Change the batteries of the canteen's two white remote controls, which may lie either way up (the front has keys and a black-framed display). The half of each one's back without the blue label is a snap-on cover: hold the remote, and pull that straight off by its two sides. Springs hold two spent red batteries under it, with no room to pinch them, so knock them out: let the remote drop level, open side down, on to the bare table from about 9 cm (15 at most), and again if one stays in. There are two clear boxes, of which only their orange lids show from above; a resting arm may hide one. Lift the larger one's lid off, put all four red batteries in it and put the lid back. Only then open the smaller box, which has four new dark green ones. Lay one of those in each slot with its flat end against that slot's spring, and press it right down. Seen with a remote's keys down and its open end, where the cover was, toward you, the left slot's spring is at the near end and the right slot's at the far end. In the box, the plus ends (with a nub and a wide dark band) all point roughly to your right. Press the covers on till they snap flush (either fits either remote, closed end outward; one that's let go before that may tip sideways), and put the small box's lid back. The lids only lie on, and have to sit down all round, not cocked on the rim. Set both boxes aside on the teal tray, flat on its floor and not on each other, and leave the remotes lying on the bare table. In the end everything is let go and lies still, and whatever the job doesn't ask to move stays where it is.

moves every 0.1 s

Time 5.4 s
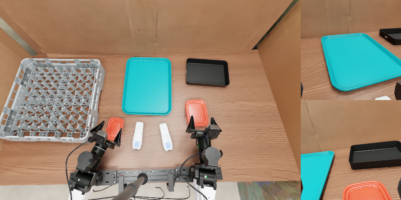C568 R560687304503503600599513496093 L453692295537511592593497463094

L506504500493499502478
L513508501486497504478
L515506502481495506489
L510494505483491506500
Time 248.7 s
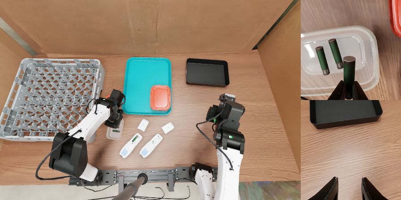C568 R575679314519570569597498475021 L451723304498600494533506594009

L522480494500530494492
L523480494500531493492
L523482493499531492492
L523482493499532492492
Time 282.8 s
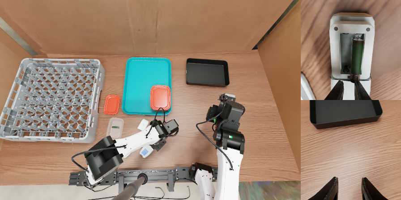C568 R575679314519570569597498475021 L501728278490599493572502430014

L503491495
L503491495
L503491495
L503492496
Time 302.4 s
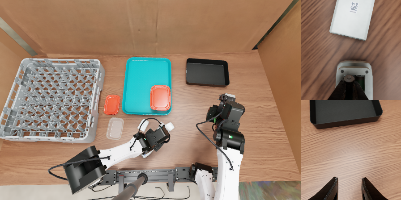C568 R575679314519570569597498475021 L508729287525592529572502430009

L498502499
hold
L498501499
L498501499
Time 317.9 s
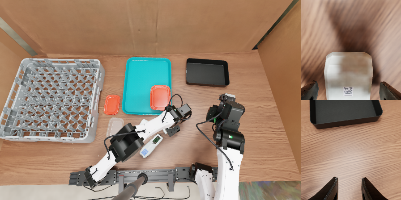C568 R575679314519570569597498475021 L523735301499600499556500417064

hold
hold
L500500501500500500460
L500500500500501500460
L500500500500501500460
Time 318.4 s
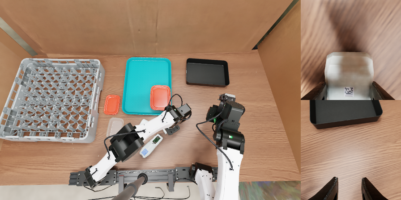C568 R575679314519570569597498475021 L523735301498600499556500417044

L500500500500500500460
L500500500500500500460
L505490503502500498490
L510480506503500496490
L510475506503500495490
L509469506503500495490
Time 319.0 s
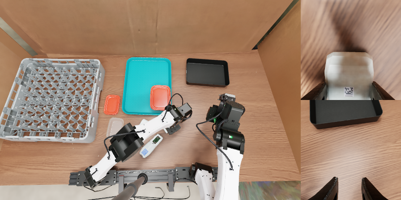C568 R575679314519570569597498475021 L524734302500600500555500417044

L498463494502498497490
L490454484502496497490
L482452476503493496490
L477455472503491496490
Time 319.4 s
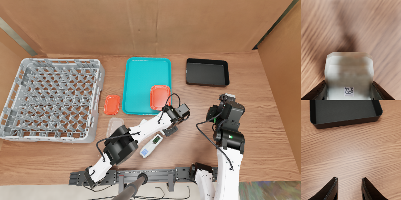C568 R575679314519570569597498475021 L518727297498600498558500419044

L478465472502491497490
L480476470502492498490
L482481470502492497490
L484482473502493497490
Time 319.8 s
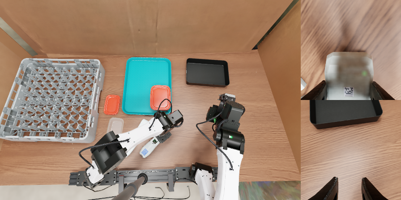C568 R575679314519570569597498475021 L508724288496600497564500423044

L488481479502493496490
L493484483503494496490
L495487484502495497490
L497488485502496497490
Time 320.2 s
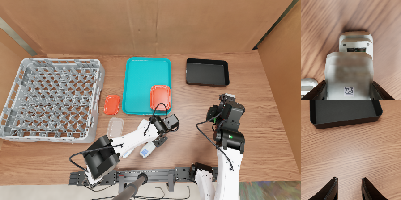C568 R575679314519570569597498475021 L504724283495600497568501427044

L498488488503497496490
L499487490503498496490
L499487490503498496490
L500488490503498496490
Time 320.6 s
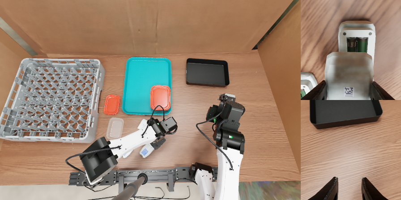C568 R575679314519570569597498475021 L502724281495600497570501429044

L500488490502498496490
L502487492502498496490
L504487494503499496490
L505486495503499496490
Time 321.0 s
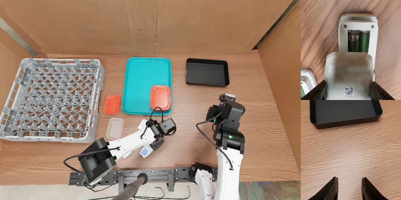C568 R575679314519570569597498475021 L500725280495600496571501430044

L505486496503500496490
L505486496503500496490
L505486496503500496490
L505488497502500496490
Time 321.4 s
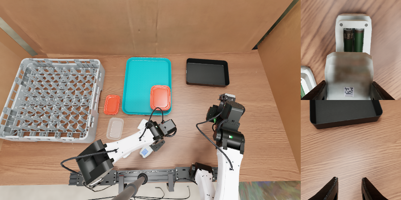C568 R575679314519570569597498475021 L501722279498600498571501430044

L502494499
hold
hold
hold
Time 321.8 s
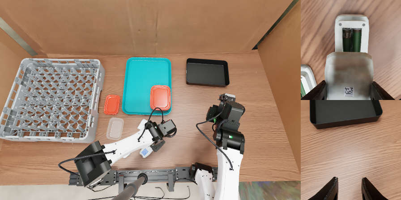C568 R575679314519570569597498475021 L502721279499600499571500430044

hold
L507503507501500499490
L512506513
L513507515501499499490
L514511517
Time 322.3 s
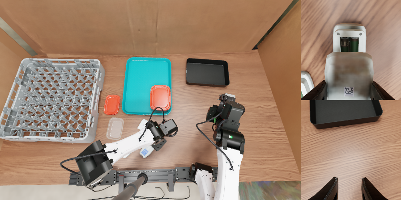C568 R575679314519570569597498475021 L504722280501600500571500430044

L512514516
L511514514501500500490
L508511512
L505510511
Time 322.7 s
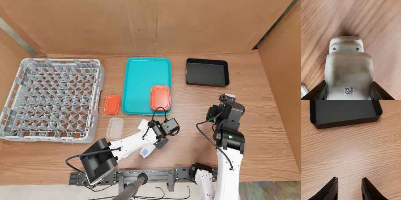C568 R575679314519570569597498475021 L507725282502600501571499430044

L503512510
L502514509
L501516508
L499516507
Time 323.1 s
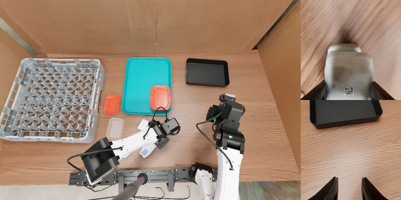C568 R575679314519570569597498475021 L508726283504600502571499430044

L497515506499500503490
L496513505499500504490
L495512505499500504490
L495512505499500504490
L495512505499500504490
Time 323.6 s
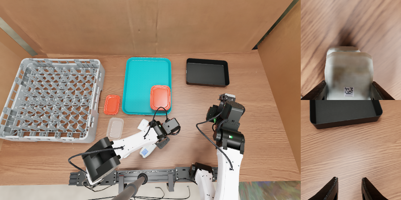C568 R575679314519570569597498475021 L509727283504600502571499430044

L495512505499500504490
L496509505
L498503505
L499500504
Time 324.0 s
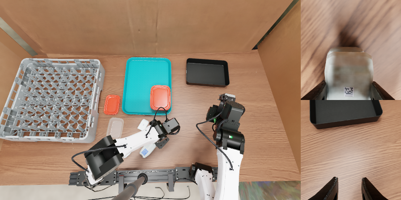C568 R575679314519570569597498475021 L508729283501600501571499430044

L499500504
L500500503
L501500502
L502497500
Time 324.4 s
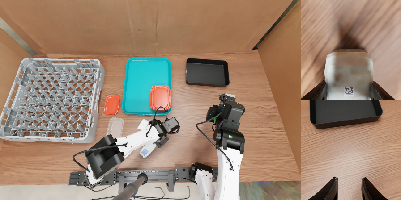C568 R575679314519570569597498475021 L507730284500600501572501430044

L502497500
L502498499
L502498500
hold
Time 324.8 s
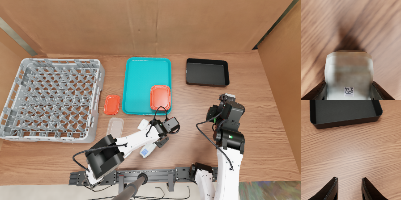C568 R575679314519570569597498475021 L508730285500600501572501430044

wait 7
L502500498
L502501497
L502502497
L501502498
L499503496499500500490
L497503495498500501490
L495504493498500502490
L494504491497500503490
L493505490497500504490
L492506490497500504490
L493506489497500504490
L492507488497500504490
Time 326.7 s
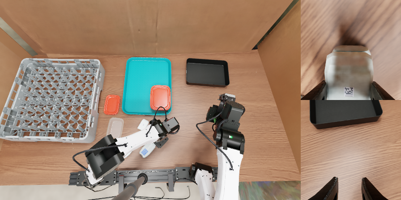C568 R575679314519570569597498475021 L506730284498600500571501430044

L492508489497500504490
L493509489497500504490
L492511489497500505490
L491513488496500505490
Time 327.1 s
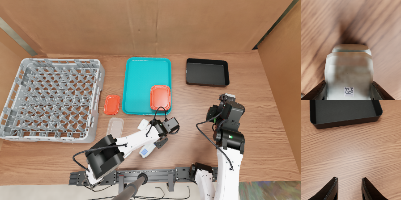C568 R575679314519570569597498475021 L506730284497600500571502430044

L490515488496500505490
L490516487496500506490
L488519487496500506490
L487520486496500507490
L485523485495500507490
L483525484494500508490
L482527483494500509490
L481529482494500510490
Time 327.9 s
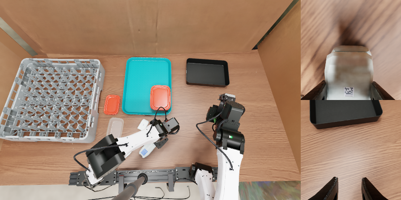C568 R575679314519570569597498475021 L506731283497600499571502430044

L479531481493500510490
L476532481493500511490
L476531481493500511490
L475532481493500511490
L475532481493500511490
L475532481493500511490
L475532481493499511490
L475532481493499511490
L475532481493500511490
L475532481493500511490
L500500500500500500490
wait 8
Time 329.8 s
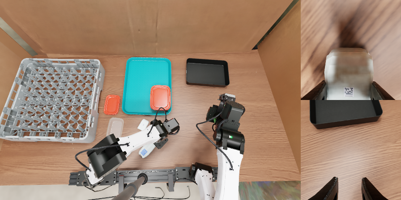C568 R575679314519570569597498475021 L506732283496600499571502430044

L499501499500500500521
L499501499500500500521
L499501499500500500518
hold
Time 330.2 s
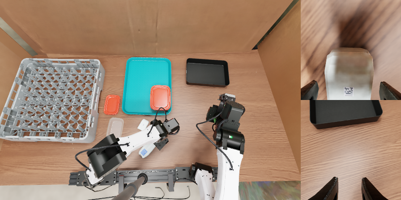C568 R575679314519570569597498475021 L506732283496600499571502430063

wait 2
L505493503501500498500
L510484506503500496500
L509476505503500496500
L508468505502500496500
L504460501502500495500
L503454499503500494500
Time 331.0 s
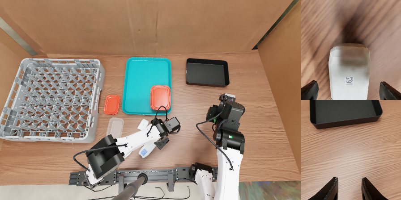C568 R575679314519570569597498475021 L506727283496600499571502430063

L501450498503500493500
L502450497503500492500
L503463498502500493500
L505475499502500494500
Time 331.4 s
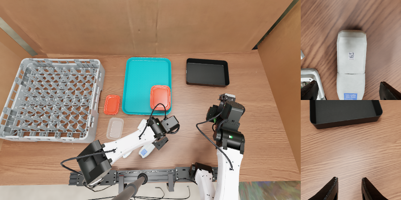C568 R575679314519570569597498475021 L505717282499600501571501430063

L505484499501500496500
L504486499501500497500
L505486499501500497500
L505486499501500496500
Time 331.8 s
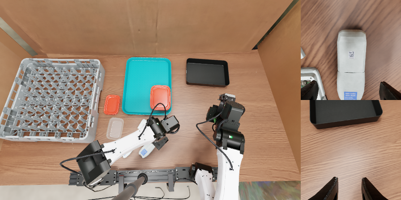C568 R575679314519570569597498475021 L505715282500600501571501430063

L505488499501500496500
L504491499
L503495498
L501499498
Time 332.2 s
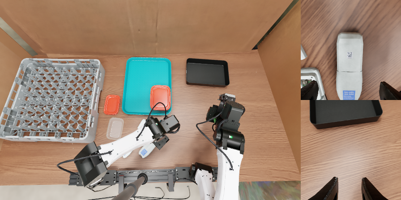C568 R575679314519570569597498475021 L506713283503600503571500430063

hold
hold
hold
L491500512499496501500
L482501523499491501500
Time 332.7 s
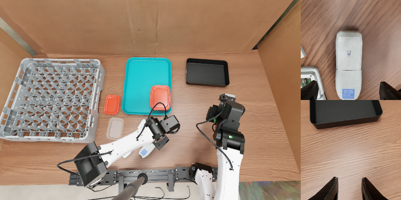C568 R575679314519570569597498475021 L505713283502600502572499431063

L475501534499488501500
L478501531499489501500
L477502530499490502500
L477504531499490502500
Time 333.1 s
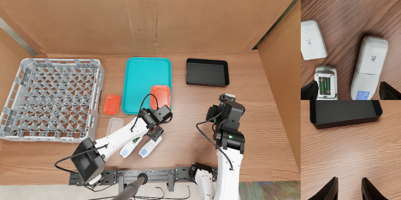C568 R575679314519570569597498475021 L498712292502600501580499440063

L475506534498490502500
L481508525498493502500
L484514520497495503500
L485519516496496504500
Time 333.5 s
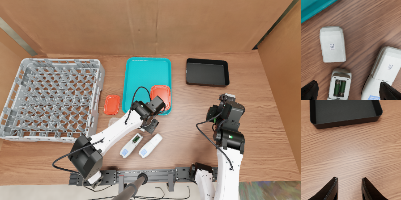C568 R575679314519570569597498475021 L493711299502600502585499448063

L484521518496495504500
L485520517497496503500
L489520512497497503500
L492521508497499503500
